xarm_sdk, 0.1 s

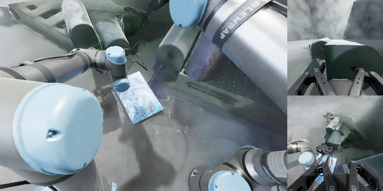R 581 -51 489, 44 49 -75, 74 -67 0, 58. L 690 186 206, 94 32 -12, 32 -95 0, 87. Camera 72 2 745, 49 -3 -87, -2 -100 2
right.set_servo_cartesian([580.8, -50.9, 489.4, -179.8, -41.5, 47.6])
right.set_gripper_position(564)
left.set_servo_cartesian([690.1, 186.4, 206.3, -178.4, -82.9, 17.2])
left.set_gripper_position(849)

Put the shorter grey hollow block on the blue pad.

right.set_servo_cartesian([580.8, -50.8, 489.1, -179.7, -41.5, 47.5])
left.set_servo_cartesian([689.4, 191.5, 212.6, -180.6, -83.7, 18.1])
left.set_gripper_position(846)
